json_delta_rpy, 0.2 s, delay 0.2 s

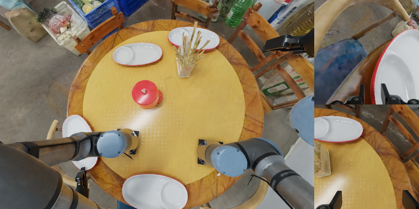R 377 -306 411, 46 0 -89, 1 -100 1, 87. L -191 456 33, 57 49 -66, 75 2 66, 27. Camera 74 25 767, 22 9 -97, 13 -99 -6

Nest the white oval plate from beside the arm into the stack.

{"right": {"grip": 1.00}, "left": {"position": {"x": -0.5, "y": 0.0, "z": 0.4}, "grip": 0.00}}
